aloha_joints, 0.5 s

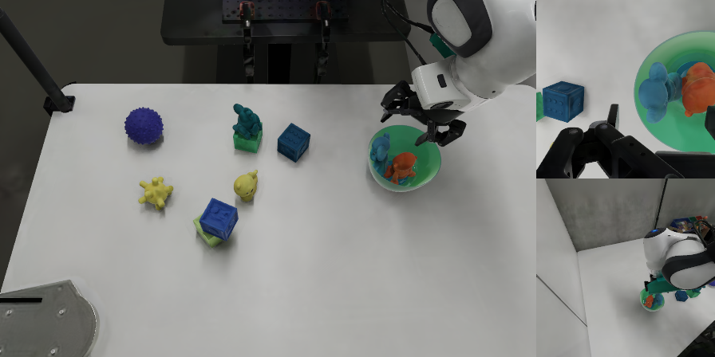R joints 23 35 2 -112 -13 131 66, 503 198 150, -17 -25 -95, 48 82 -30, 80. Camera 956 -73 836, -46 1 -89, 2 100 0
[0.401, 0.609, 0.031, -1.962, -0.229, 2.279, 1.155, 0.91]

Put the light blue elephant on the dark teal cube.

[0.414, 0.619, 0.020, -1.959, -0.264, 2.280, 1.167, 0.90]
